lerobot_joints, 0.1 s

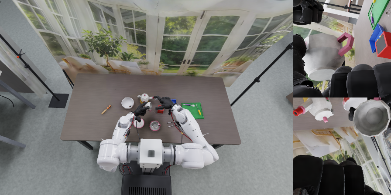R joints -84 -52 66 -106 -28 -13 13, 452 -56 235, -8 93 -36, -98 -14 -13, 74, tips -18 -96 203, -8 -193 200, -3 -123 118, 10 -123 107, 24 -121 99. L joints 97 -80 -77 -94 -14 8 -25, 434 2 190, 15 -89 44, 69 -22 -69, 56, tips -37 105 201, -32 175 200, -28 122 116, -12 121 111, 6 120 103. Camera -155 36 1408, 49 -1 -87, 2 -100 2
{"right_j1.pos": -84.0, "right_j2.pos": -51.9, "right_j3.pos": 65.7, "right_j4.pos": -106.2, "right_j5.pos": -27.6, "right_j6.pos": -12.5, "right_j7.pos": 12.9, "right_grip.pos": 79, "right_thumb_x.pos": -18.1, "right_thumb_y.pos": -95.8, "right_thumb_z.pos": 202.8, "right_index_x.pos": -8.2, "right_index_y.pos": -192.7, "right_index_z.pos": 200.1, "right_middle_x.pos": -2.6, "right_middle_y.pos": -123.0, "right_middle_z.pos": 118.5, "right_ring_x.pos": 10.0, "right_ring_y.pos": -123.4, "right_ring_z.pos": 107.4, "right_little_x.pos": 23.6, "right_little_y.pos": -120.5, "right_little_z.pos": 99.2, "left_j1.pos": 97.4, "left_j2.pos": -79.8, "left_j3.pos": -76.8, "left_j4.pos": -93.9, "left_j5.pos": -14.0, "left_j6.pos": 7.8, "left_j7.pos": -24.9, "left_grip.pos": 61, "left_thumb_x.pos": -37.2, "left_thumb_y.pos": 105.0, "left_thumb_z.pos": 201.0, "left_index_x.pos": -31.8, "left_index_y.pos": 175.3, "left_index_z.pos": 200.3, "left_middle_x.pos": -27.5, "left_middle_y.pos": 122.4, "left_middle_z.pos": 116.4, "left_ring_x.pos": -11.9, "left_ring_y.pos": 120.6, "left_ring_z.pos": 111.3, "left_little_x.pos": 6.1, "left_little_y.pos": 119.6, "left_little_z.pos": 103.4}

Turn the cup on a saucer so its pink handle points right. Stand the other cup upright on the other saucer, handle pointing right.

{"right_j1.pos": -83.0, "right_j2.pos": -54.2, "right_j3.pos": 64.6, "right_j4.pos": -103.2, "right_j5.pos": -27.6, "right_j6.pos": -14.4, "right_j7.pos": 11.4, "right_grip.pos": 82, "right_thumb_x.pos": -18.1, "right_thumb_y.pos": -95.8, "right_thumb_z.pos": 202.8, "right_index_x.pos": -8.2, "right_index_y.pos": -192.6, "right_index_z.pos": 200.1, "right_middle_x.pos": -2.6, "right_middle_y.pos": -123.0, "right_middle_z.pos": 118.5, "right_ring_x.pos": 10.0, "right_ring_y.pos": -123.4, "right_ring_z.pos": 107.4, "right_little_x.pos": 23.6, "right_little_y.pos": -120.5, "right_little_z.pos": 99.2, "left_j1.pos": 97.8, "left_j2.pos": -82.6, "left_j3.pos": -77.3, "left_j4.pos": -92.5, "left_j5.pos": -16.6, "left_j6.pos": 7.5, "left_j7.pos": -24.7, "left_grip.pos": 15, "left_thumb_x.pos": -37.6, "left_thumb_y.pos": 104.8, "left_thumb_z.pos": 201.0, "left_index_x.pos": -32.0, "left_index_y.pos": 175.5, "left_index_z.pos": 200.3, "left_middle_x.pos": -27.5, "left_middle_y.pos": 122.4, "left_middle_z.pos": 116.4, "left_ring_x.pos": -11.9, "left_ring_y.pos": 120.6, "left_ring_z.pos": 111.3, "left_little_x.pos": 6.2, "left_little_y.pos": 119.6, "left_little_z.pos": 103.4}
